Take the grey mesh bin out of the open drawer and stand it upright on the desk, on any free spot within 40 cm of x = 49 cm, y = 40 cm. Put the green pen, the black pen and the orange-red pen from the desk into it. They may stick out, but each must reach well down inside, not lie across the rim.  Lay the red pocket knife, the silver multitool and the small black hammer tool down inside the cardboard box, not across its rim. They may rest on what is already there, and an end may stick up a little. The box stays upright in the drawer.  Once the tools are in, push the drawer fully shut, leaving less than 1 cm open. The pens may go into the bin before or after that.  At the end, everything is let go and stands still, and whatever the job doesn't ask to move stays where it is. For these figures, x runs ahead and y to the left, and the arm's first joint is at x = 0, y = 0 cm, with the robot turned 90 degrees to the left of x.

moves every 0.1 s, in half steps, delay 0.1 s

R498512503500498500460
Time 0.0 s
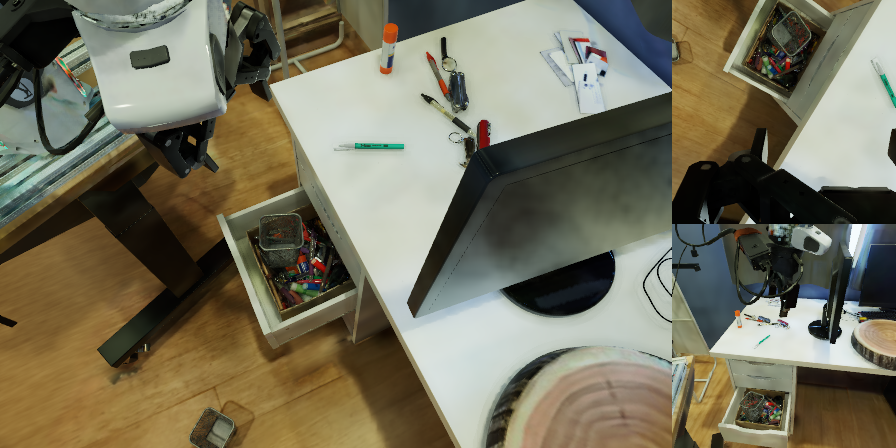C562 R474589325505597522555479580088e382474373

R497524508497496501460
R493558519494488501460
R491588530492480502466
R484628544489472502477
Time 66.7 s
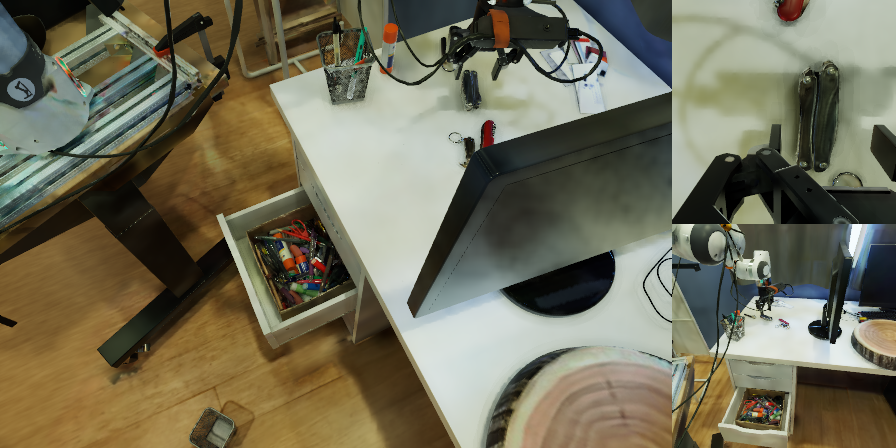C562 R567654413501600500400501504068e459545386

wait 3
R497506501
R497510501
R497518501
R499524502
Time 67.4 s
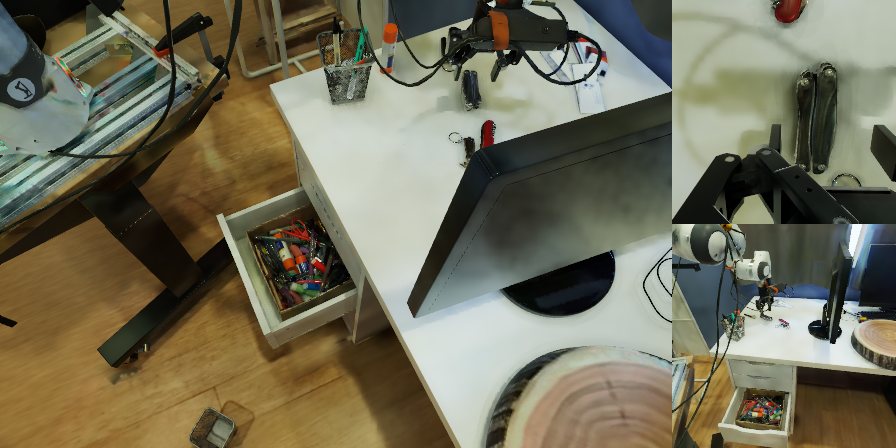C562 R567655413500600500400500504068e459545386

R502528501
R504532500
R509530501
R512528503
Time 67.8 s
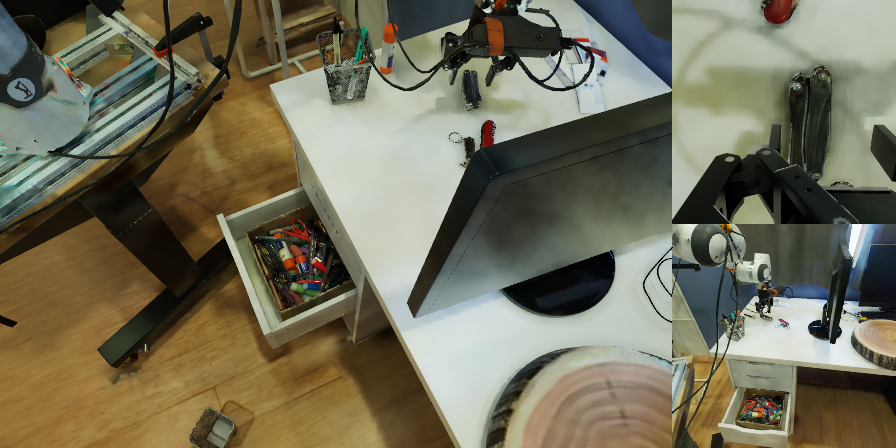C562 R565658413498600500400498504068e459546386

R518524502
R519520503
R522514502
R524510503502500494500
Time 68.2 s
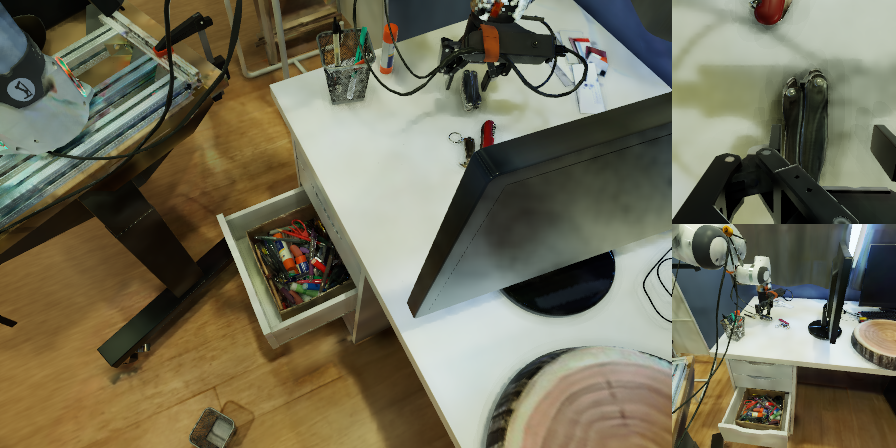C562 R564661412497600500400497504068e459548386

R524508503502500494500
R521506504
R519508503500500496460
R517508504500500496460
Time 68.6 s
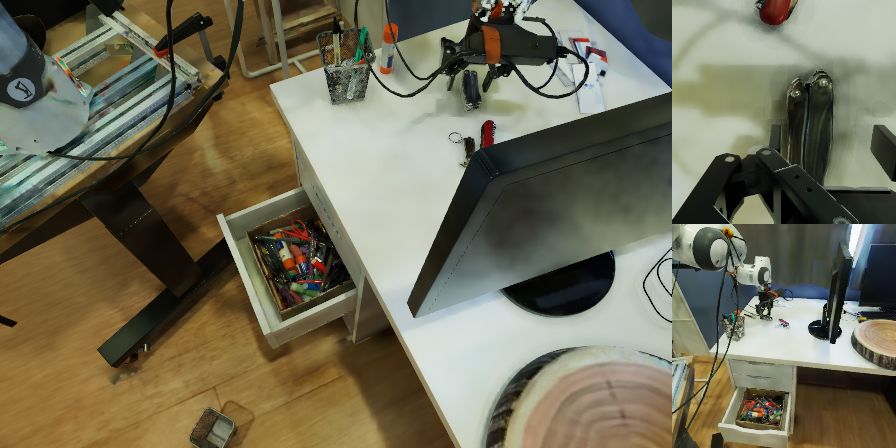C562 R565661412498600500400498504066e459549386

R511506505500500496460
R507504504499498497460
R502502504498498499460
R501498503498500499467
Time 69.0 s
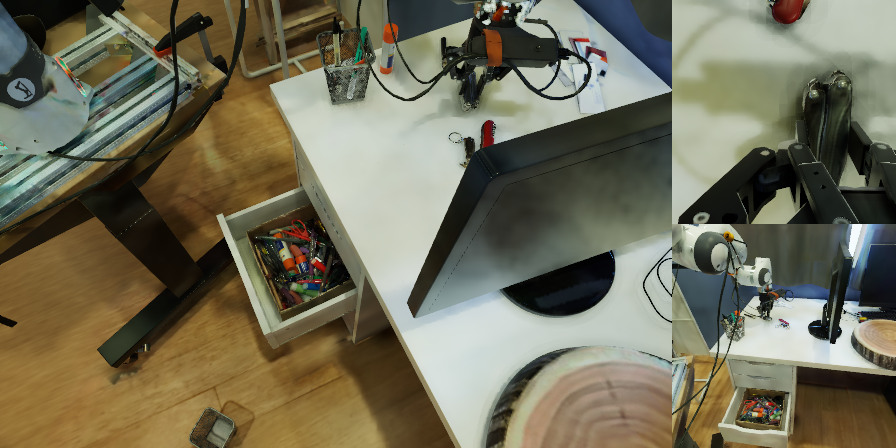C562 R567662413500600501400500504032e459551386

R499500502497500501469
R498498499497500501469
R497498498497500501469
R498498496
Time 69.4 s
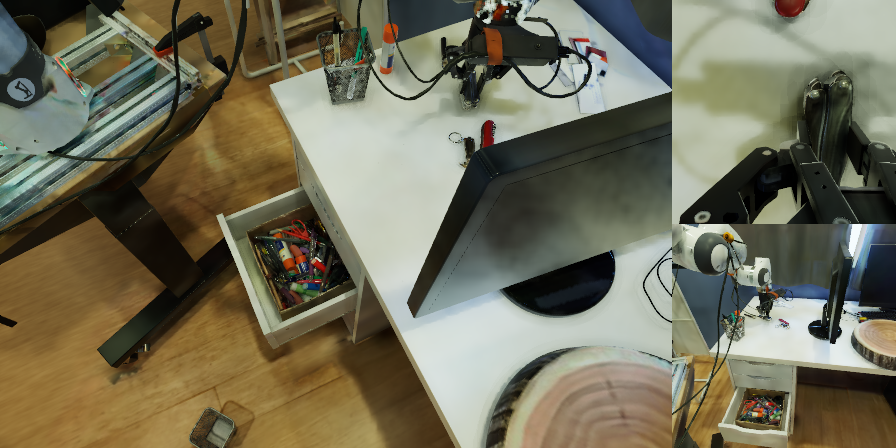C562 R567662413500600501400500504031e459552387

R496498495
R497498493
R497498493
R497498493
R496498495
R496498495499500502514
R496500495499500502513
R496500495499500502513
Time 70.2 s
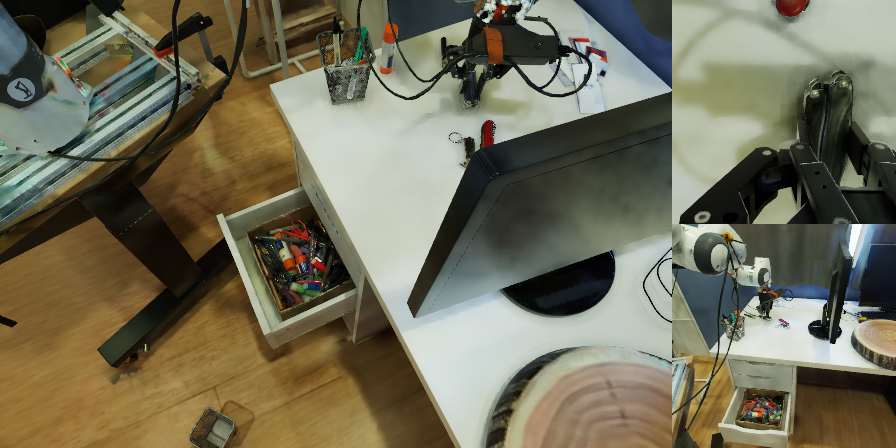C562 R567662413500600500400500503035e459552387

R497498498500500500506
hold
R498498503
R498498503
R498498503
R498498503
R498498503
R499498502
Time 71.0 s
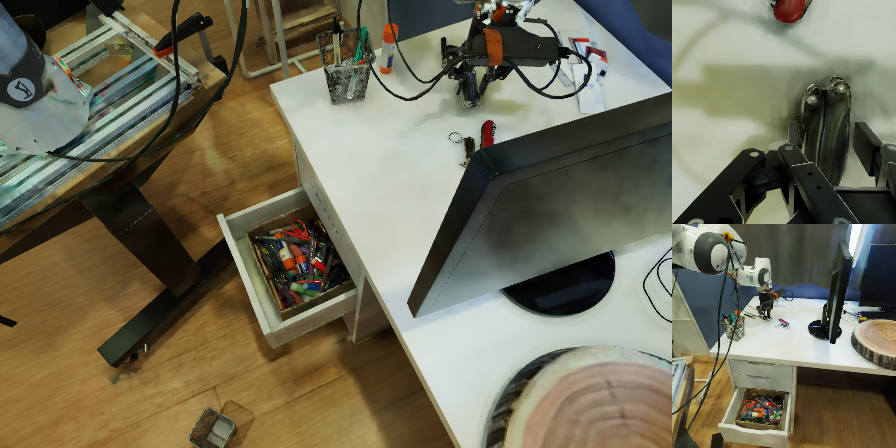C562 R567663412500600500400500503044e459552387

R501498503
hold
hold
hold
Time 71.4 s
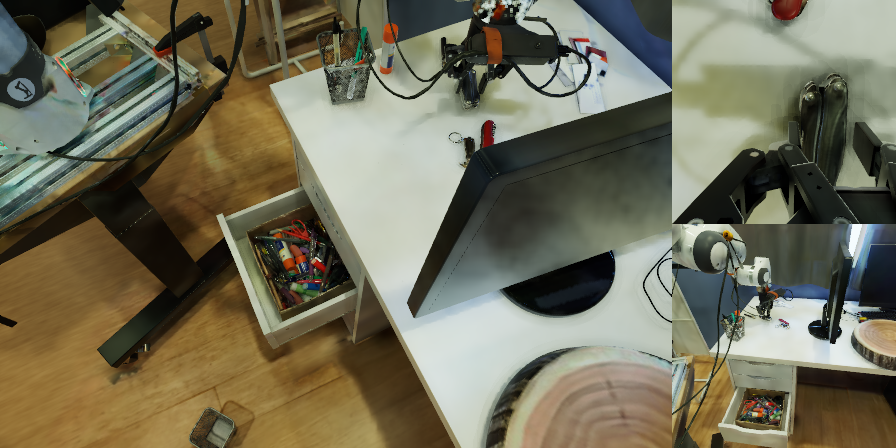C562 R567662413500600500400500503044e459551387

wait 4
R501506498
R503510499
R503514499
R503518502
R503518502
R503516502
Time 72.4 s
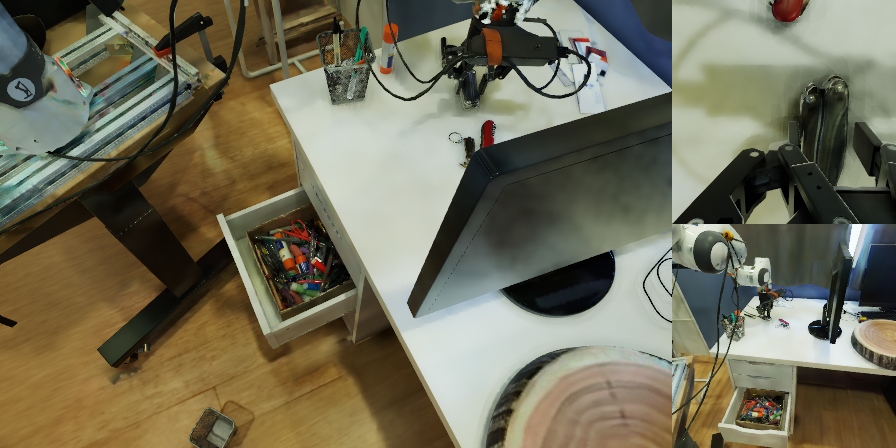C562 R567663413500600500400500503044e459551386

R506514502
R508512503
R508510503500502500460
R508510503500502500460
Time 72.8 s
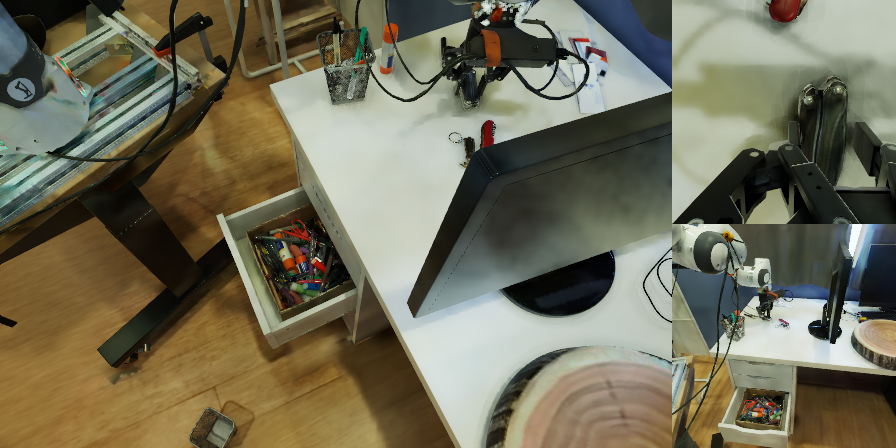C562 R566663413500600500400500503042e459551386

R508510503500502500460
R506508502500500500469
R502508501500500500469
R499508502499500502469
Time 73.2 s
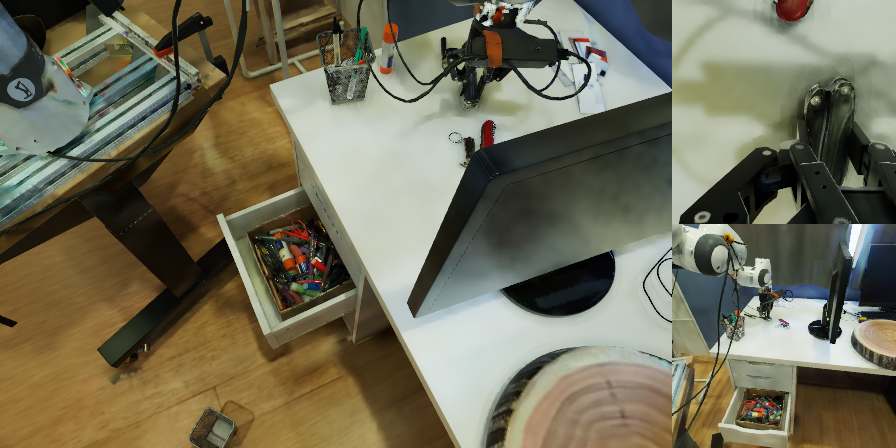C562 R568663413500600500400500504032e459552386

R500500500500500500490
hold
hold
hold
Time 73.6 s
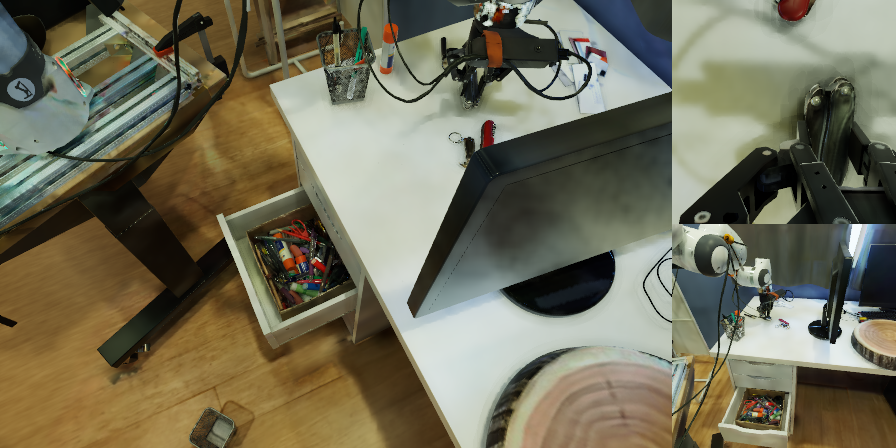C562 R568663413501600500400501504032e459552386

R498488499
R498474499
R493442496500510500490
R488410492500518500490
R464396475502530501490
R437394458501538503490
R392416427502548504490
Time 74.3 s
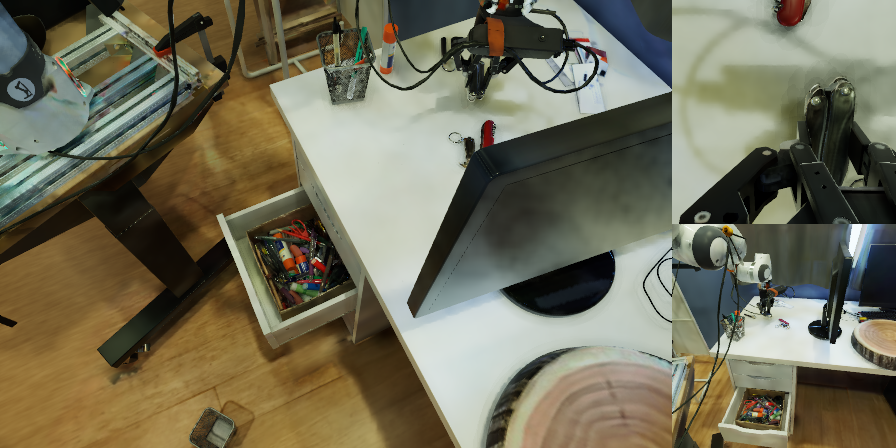C562 R569656412502600500401502514032e458546385

R354440402502554504490
R318460384502558504490
R278482373501560510490
R238508376502562515490
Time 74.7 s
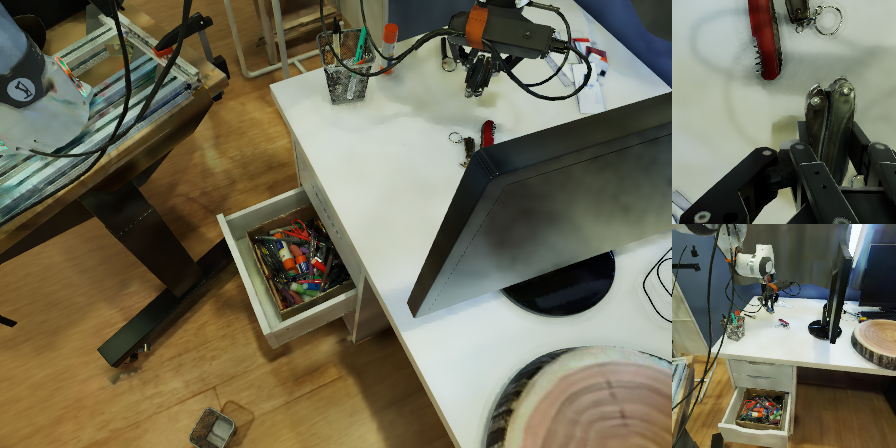C562 R564645400509600502408507539032e454526380

R207528383502562520490
R194534393504562519490
R197526402504562517490
R218504411504564509490
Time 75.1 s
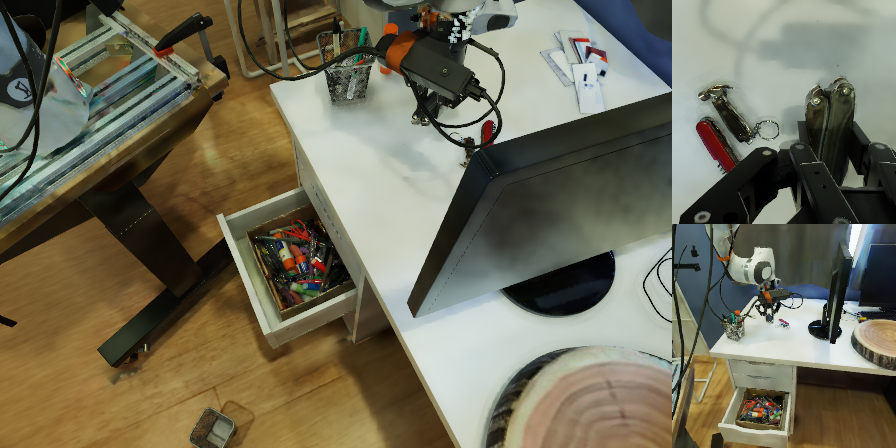C562 R536648384505600501424503565032e444507374

R250476417502564504490
R272458426501564498490
R284452434500564496490
R296468444502566494490
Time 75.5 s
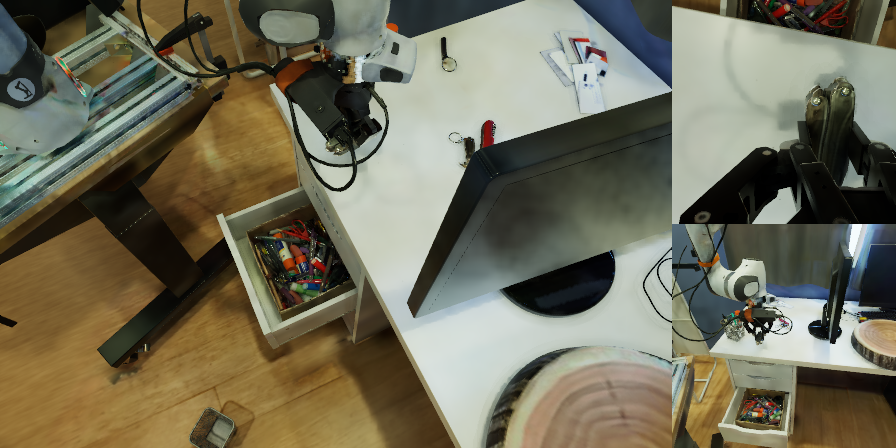C562 R501652372501600501447500585032e434496372

R306486450502568494490
R335524457500570496490
R364556461500570496490
R404602468499572494490
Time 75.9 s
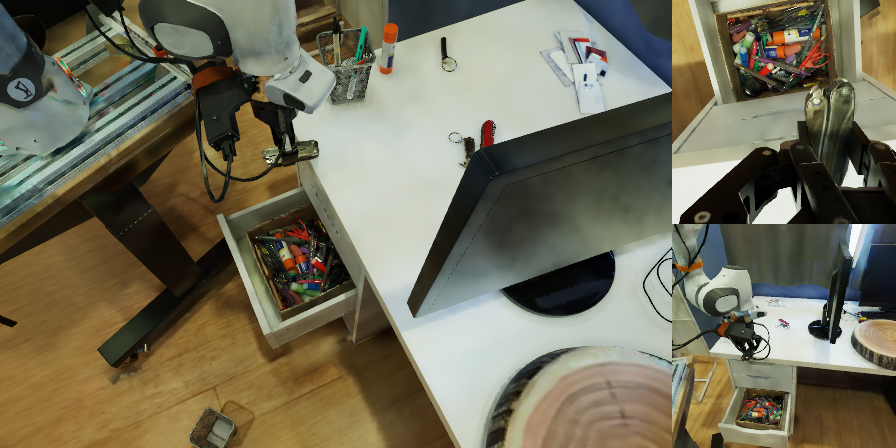C562 R475654366502600501477500597032e428491370

R434640473499572497490
R465674477499570497490
R487696480498568499490
R505708482498558499490
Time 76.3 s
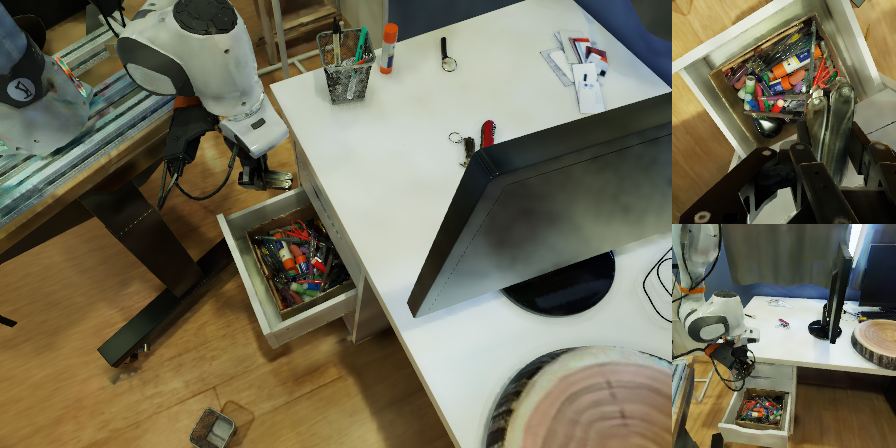C562 R465672363504600500511500599032e441505364

R513712483498550499490
R517710480498534496490
R518708479498522496490
R518690476497514498490e527696491
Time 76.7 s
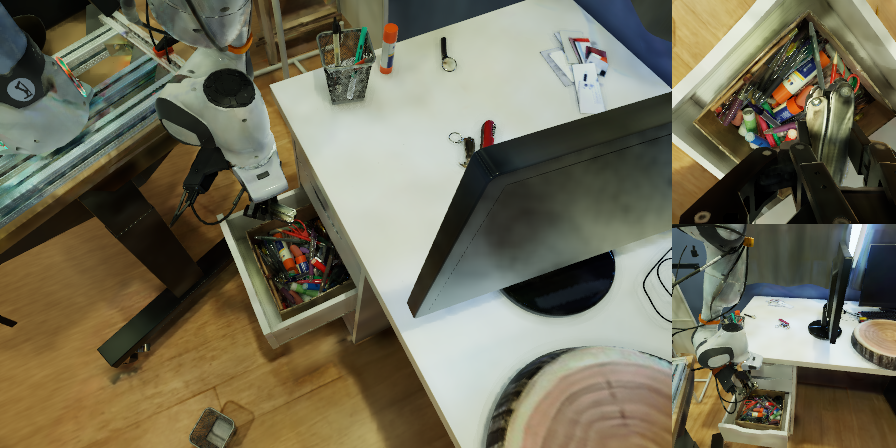C562 R465702364503600500531499595032e455535359

R518676476497508498490e512676500
R519646474495504497490
R515624472495502497490
R514594474495502497490
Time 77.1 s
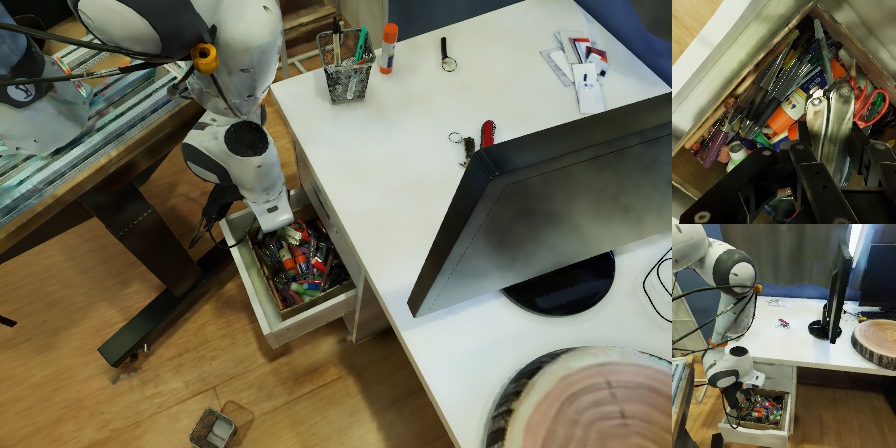C562 R466727364504600501536498593032e458561358

R513574475494500498490
R511552476
R508536477
R504518479
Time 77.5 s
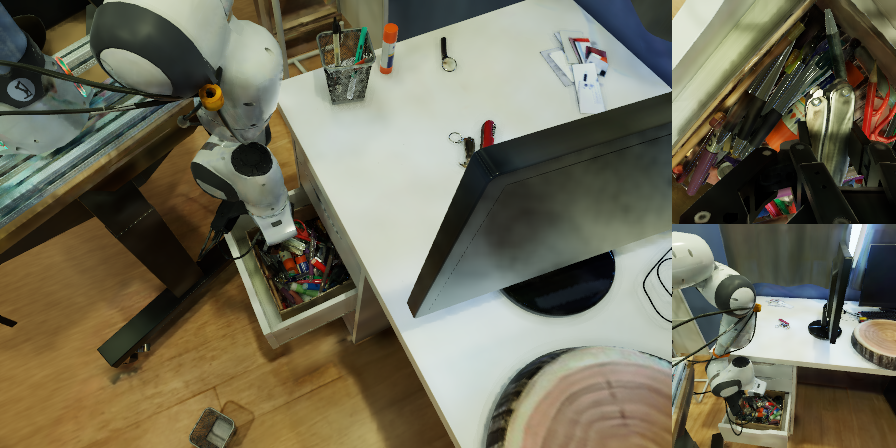C562 R467739363505600500536498593032e456573358

R501506479
R500498478
R497494479
R495494478
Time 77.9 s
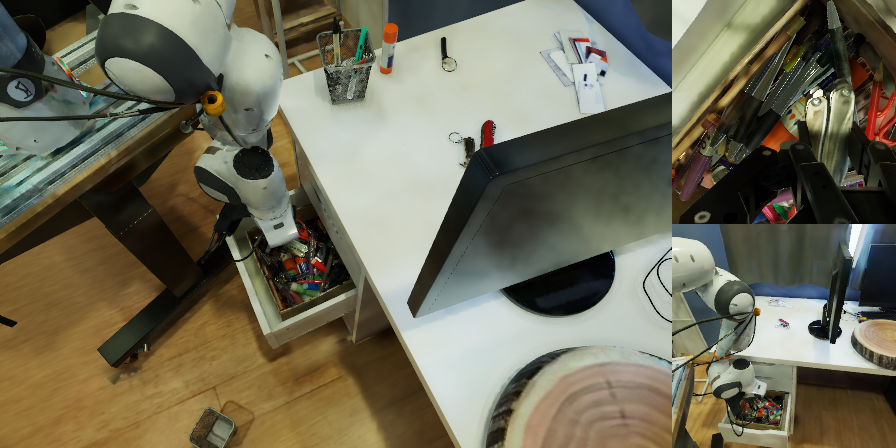C562 R468742363506600500536498593032e456576359

R495494482
R498492489
R498490496
R500490500
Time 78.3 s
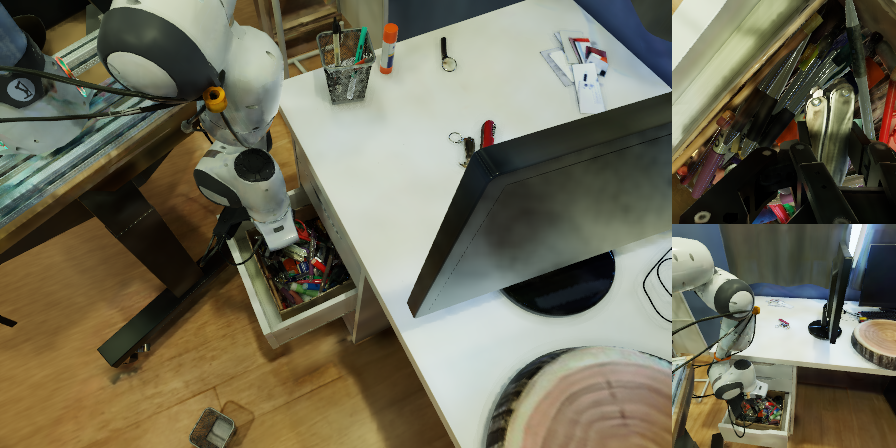C562 R468742360505600498536500593032e456576360

R499492502
R494494501
R493496500
R493498500
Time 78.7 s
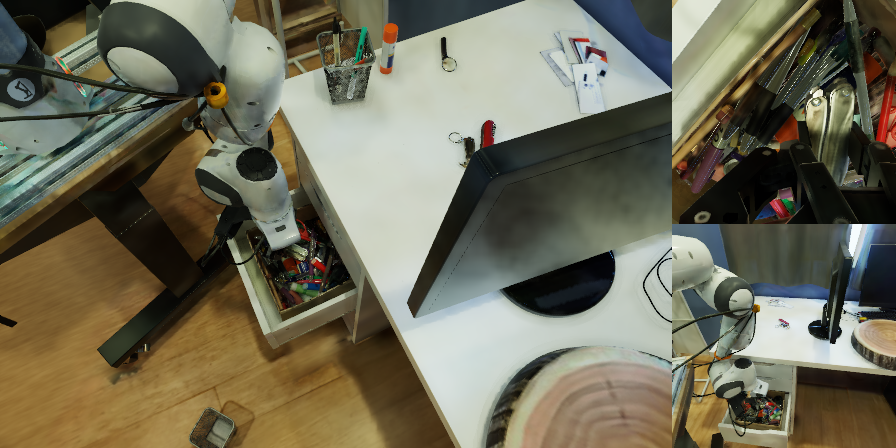C562 R468741360505600498536500593032e456575360

R496498500
hold
hold
hold
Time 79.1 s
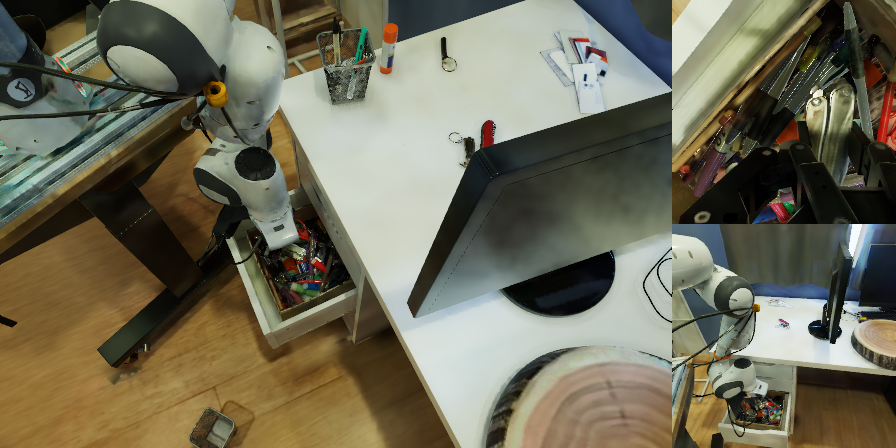C562 R467741360504600498536500593032e457574360

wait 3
R503506499
R503512499
R503512499
R503512499
R503512499501502498516
R503512499501502498516
R503512499501500498516
R501512498501500498507
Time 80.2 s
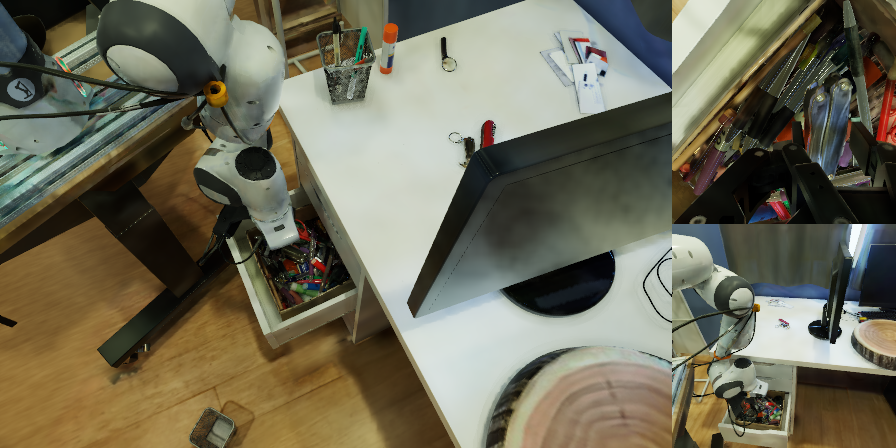C562 R468741360504600498536500593044e457574360

R500510500
R499508502
R499504502
hold
